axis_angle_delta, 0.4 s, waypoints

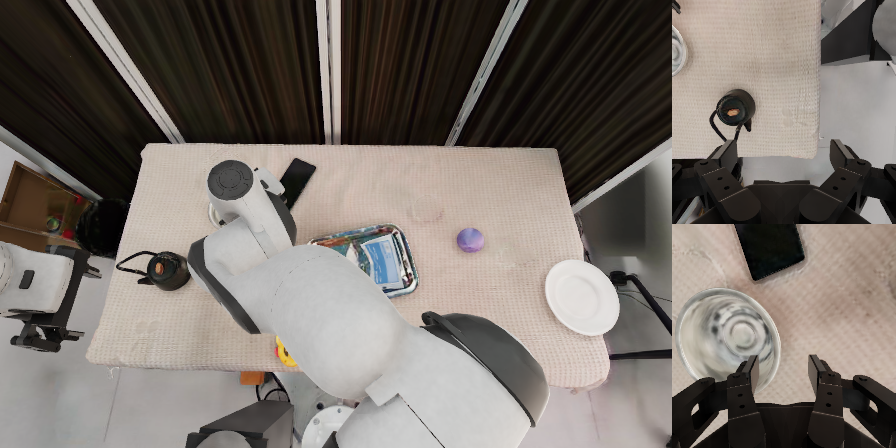R 517 262 96, 15 16 -98, -64 -74 -22, 45. L 279 436 318, 0 0 -100, -100 -2 0, 85. Camera 217 30 897, 37 3 -93, 8 -100 0

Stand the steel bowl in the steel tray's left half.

right position: 1.9 1.0 -4.7; rotation: 0.78 0.28 -0.56 1.3; gripper: 4.5
left position: 0.0 0.0 0.0
